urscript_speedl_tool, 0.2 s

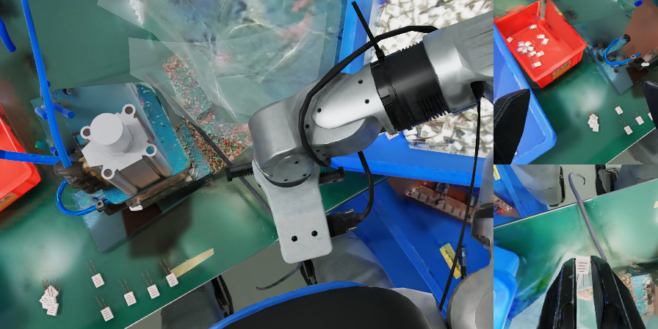R 41 653 85, 4 99 -16, -97 0 -24, 9. L -276 543 -38, 3 59 81, 100 -4 -1, 82. Camera 747, 0 98 18, 100 0 0

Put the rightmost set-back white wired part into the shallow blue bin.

speedl(in_tool([-0.029, -0.091, -0.048, -0.13, 0.20, 0.65]), a=5) # right
rq_move(255) # right
speedl(in_tool([0.000, 0.000, 0.000, 0.00, 0.00, 0.00]), a=5) # left
rq_move(0) # left
